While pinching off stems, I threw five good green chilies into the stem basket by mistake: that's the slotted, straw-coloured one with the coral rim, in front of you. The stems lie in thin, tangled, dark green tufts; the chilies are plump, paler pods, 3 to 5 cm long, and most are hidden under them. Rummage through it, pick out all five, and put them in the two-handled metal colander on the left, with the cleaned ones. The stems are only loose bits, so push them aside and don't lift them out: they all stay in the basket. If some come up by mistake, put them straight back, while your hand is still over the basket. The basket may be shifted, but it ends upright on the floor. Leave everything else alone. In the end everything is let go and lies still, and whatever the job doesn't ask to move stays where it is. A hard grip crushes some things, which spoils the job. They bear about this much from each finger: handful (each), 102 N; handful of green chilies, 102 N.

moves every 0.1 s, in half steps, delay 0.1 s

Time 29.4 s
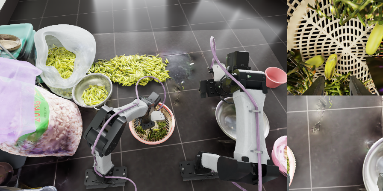C559 R571649347496589546600500509090 L502718332506600499531497405026

L499498504
L499498504
hold
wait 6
L500510500
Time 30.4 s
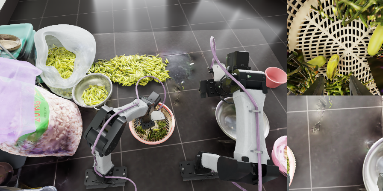C559 R571649347496589546600500509090 L502717333505600500531498405026

L502522499
L502526499
L499526496
L497520492
L494514489
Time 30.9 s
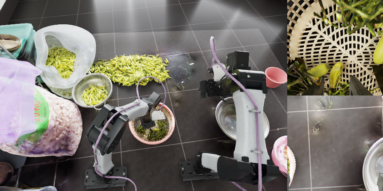C559 R571649347496589546600500509090 L503720334506600501531499405026

L495514491
L494514489
L494514489
L494514489
L494512489
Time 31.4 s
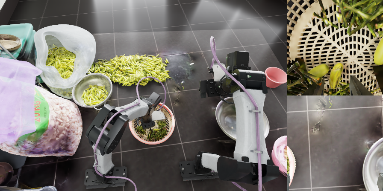C559 R571649347496589546600500509090 L503720334506600501531499405026

L494512489
L494514489
L494518489
L494516489
L494516489
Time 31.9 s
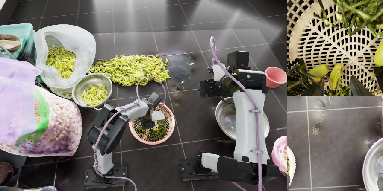C559 R571649347496589546600500509090 L503720334506600501531499405026

L494516489
L494516489
L494516489
L494516489
L494516489
L494516489
L493504487
L493492486
L493492486
L493494487
L494498489
L494502489
L494504489
L494508489
L493510487
L493512487
L493510487
L493510487
L493510487
L493510487
L493510487
L493510487
L493510487
L493510487
L491498486
L489488487
L488486485
L489486487
L489486487
L489488487
L490488489
L490488489
L490486489
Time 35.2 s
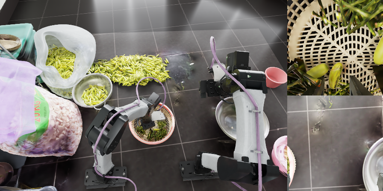C559 R571649347496589546600500509090 L503720334506600501531499405026

L492488490
L499486496
L500488500
L501494502
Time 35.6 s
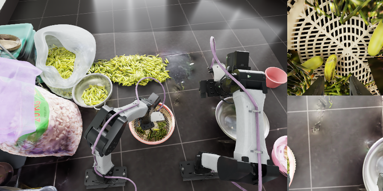C559 R571649347496589546600500509090 L501719332505600499531498405026

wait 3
L503504501
L503508503
L503512503
L501514504
L501518502
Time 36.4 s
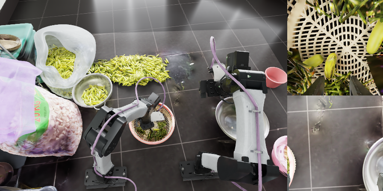C559 R571649347496589546600500509090 L501718332505600500530498405026

L503518501
L503518503
L506518504
L506518504
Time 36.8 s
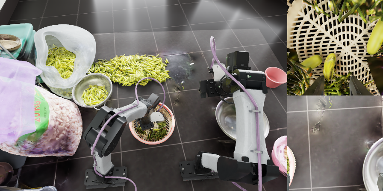C559 R571649347496589546600500509090 L501719332505600500530498405026

L506518504
L504518505
L503518503
L503518503
L503518503
L503518503
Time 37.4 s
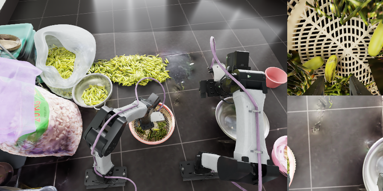C559 R571649347496589546600500509090 L502719332506600501530499405026

L503516503
L503508503
L503502503
L503498503
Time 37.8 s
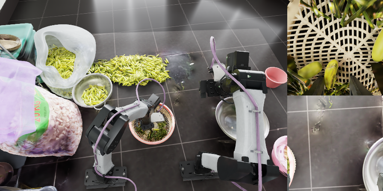C559 R571649347496589546600500509090 L501721332505600499530498405026

L503498503
L503498503
L503498503
L503498503
L503498503
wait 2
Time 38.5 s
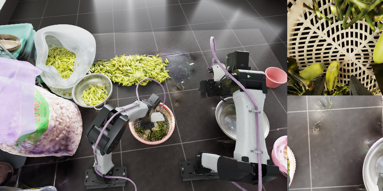C559 R571649347496589546600500509090 L502721333505600500530498405026

hold
L497502499
L497504499
L499502498500500500495
L499502498500500500495
L499502498500500500492
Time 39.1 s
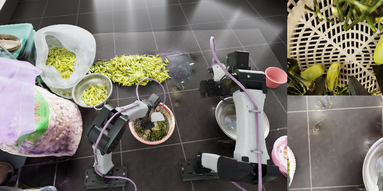C559 R571649347496589546600500509090 L502721333505600500530499405023

L499502498500500500492
L499502496500500500492
L497502497500500500493
L497502497500500500494
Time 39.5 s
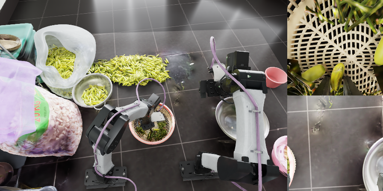C559 R571649347496589546600500509090 L502721333506600501530499405013

L496502495498500501495
L498502494498500501495
L496502495498500501495
L496502495498500501495
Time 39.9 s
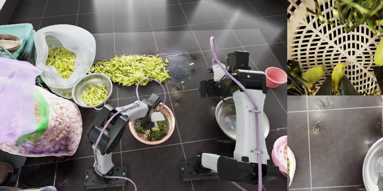C559 R571649347496589546600500509090 L502721333506600501530499405008

L496502495498500501506
L496502495
L496480495
L496458495
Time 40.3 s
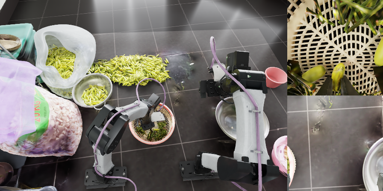C559 R571649347496589546600500509090 L502721333506600501530499405008

L490418497501494497500
L489378506506486492500
L488354521514468480500
L482354528518452472500
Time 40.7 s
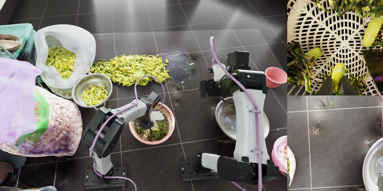C559 R571649347496589546600500509090 L501713332507600500533498406008

L476380521514448474500
L481400517510452475500
L490424514508464480500
L497438516509474484500
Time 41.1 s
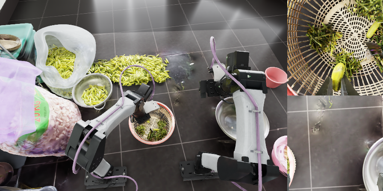C559 R571649347496589546600500509090 L497698335516598509552500415008

L503452514509484488500
L505460513507490491500
L505464515508494493500
L505466515508496493500
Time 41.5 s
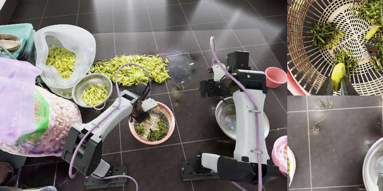C559 R571649347496589546600500509090 L496694335518598511561498421008

L505466515510498492500
L505466515510498492500
L505470515509498495500
L503480509505498496500
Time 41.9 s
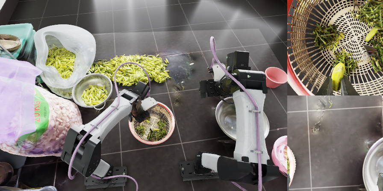C559 R571649347496589546600500509090 L496692336520597513562498421008

L501494504
hold
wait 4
L484500508
L468498518
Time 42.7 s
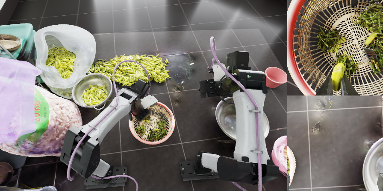C559 R571649347496589546600500509090 L497690337521597515562498422008

L433492539501496502500
L407486556501498502500
L386486572501498502500
L375492578499500503500
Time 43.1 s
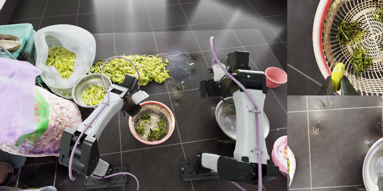C559 R571649347496589546600500509090 L487689342521596516567498426008

L372508577495504504500
L372516575492506503500
L374516576494508502500
L372514577494506502500
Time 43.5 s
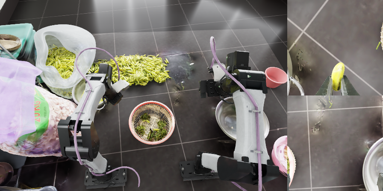C559 R571649347496589546600500509090 L461686358518596519574499433008

L374514576494506500500
L374514574494506500500
L379534571491504499500
L383552565491502499500
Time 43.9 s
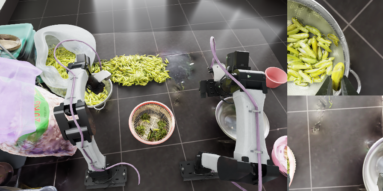C559 R571649347496589546600500509090 L440685372516596521577501436008

L409584549489502498500
L430608537489502498500
L461616522490502497500
L475612524495502498500
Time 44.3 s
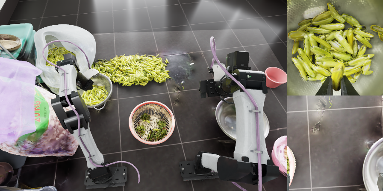C559 R571649347496589546600500509090 L421695381515597518580499440008

L485596522
L487590517499502498500
L491578510
L496564506
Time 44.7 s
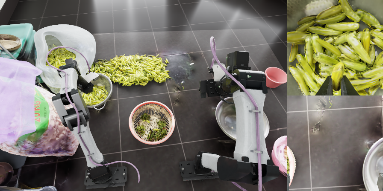C559 R571649347496589546600500509090 L417706384515597519581499441008

L499550504497502499517
L503542501495504498517
L506540498495504498511
L507540495492504496500
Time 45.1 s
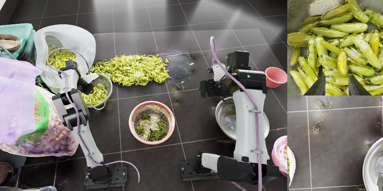C559 R571649347496589546600500509090 L416708385514597520581501441024

L505540496492504496500
L506540494492504496500
L505534496495504498500
L506518498
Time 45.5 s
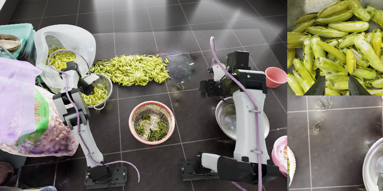C559 R571649347496589546600500509090 L417712385515597518581498441024

L504504501
hold
hold
L505482496500504500500
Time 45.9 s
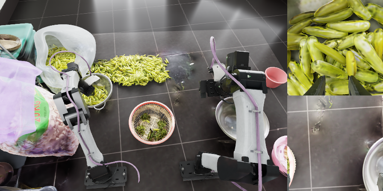C559 R571649347496589546600500509090 L417713385515597517580498440024

L510464492500506500500
L523420486500516500500
L535374479500526500500
L568346463504536501500
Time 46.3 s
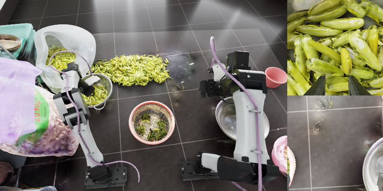C559 R571649347496589546600500509090 L418711383517597515578496437024

L602338441504544501500
L638372411502546499500
L655414398502544499500
L657456391499542498500
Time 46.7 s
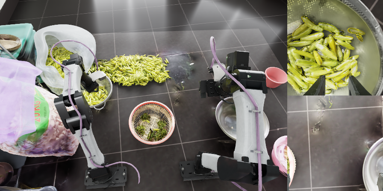C559 R571649347496589546600500509090 L429694379518597514565499424024

L650474402502538499500
L643476418506536500500
L640472423511534500500
L640470423513532500500
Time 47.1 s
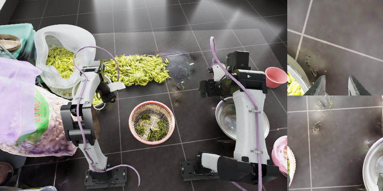C559 R571649347496589546600500509090 L456692360522597504545493411024

L641472420511528500500
L641474420510526499500
L640476421508524499500
L633488421508524499500
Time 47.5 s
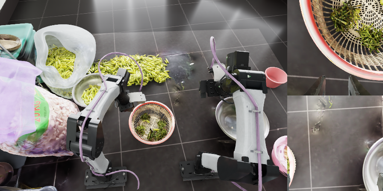C559 R571649347496589546600500509090 L484690343523597499520495402024

L632496424508522499500
L604532440506516500500
L579560459508510499500
L545578484509500501500
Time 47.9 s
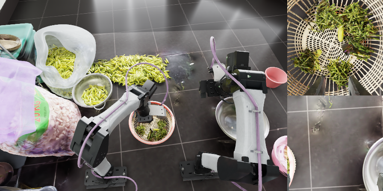C559 R571649347496589546600500509090 L505692330523597495501494400024

L531586504509496501500
L525572517510494499500
L524558521512494498500
L520532521512494498500
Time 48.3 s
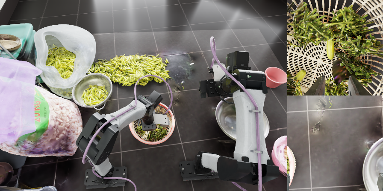C559 R571649347496589546600500509090 L510708325522597493499493400024

L516518520512494498500
L508512516508494499500
L503512516507496502500
L501510515507496502500
